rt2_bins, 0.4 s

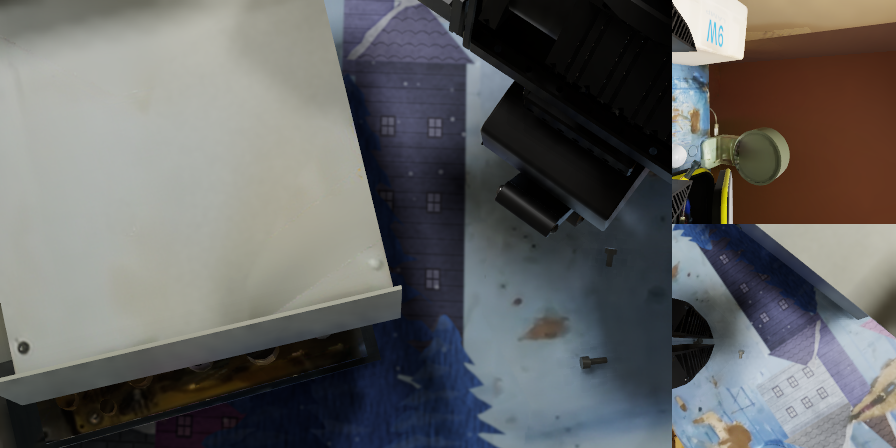R 319 -98 14, 0 0 -100, 76 -65 0, 4. L 471 223 213, 95 -16 -28, -17 -99 0, 94. Camera 152 -18 854, 18 3 -98, -8 -100 -4

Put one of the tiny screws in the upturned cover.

0 128 129 136 128 128 127 255 128 128 128 128 128 128 0
